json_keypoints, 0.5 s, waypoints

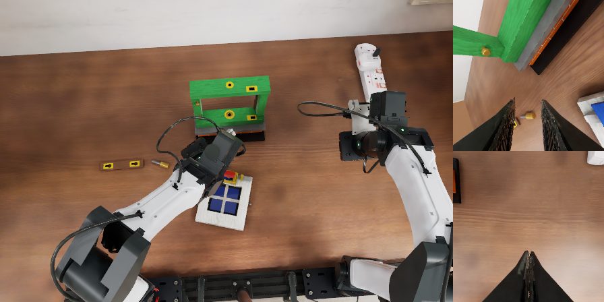R 316 -287 143, 35 1 -94, 2 -100 0, 0. L 347 94 97, 65 18 -74, -59 -50 -64, 30. Camera 27 34 909, 36 -2 -93, -6 -100 -1
{"right": {"points": [274.1, -288.0, 255.1, 315.8, -276.9, 142.7, 316.1, -296.9, 142.6]}, "left": {"points": [269.5, 71.5, 185.6, 332.4, 81.1, 80.8, 361.5, 106.2, 112.4]}}

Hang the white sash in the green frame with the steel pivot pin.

{"right": {"points": [274.1, -287.9, 254.8, 315.8, -276.9, 142.4, 316.2, -296.9, 142.4]}, "left": {"points": [290.5, 96.5, 190.3, 317.0, 132.5, 76.1, 361.8, 134.8, 98.2]}}
